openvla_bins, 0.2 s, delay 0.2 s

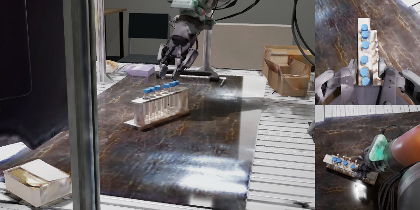R 34 -93 1395, -38 91 -16, -73 -19 66, 41. Camera 434, 0 -96 -28

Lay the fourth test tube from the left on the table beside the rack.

128 130 127 128 128 128 136
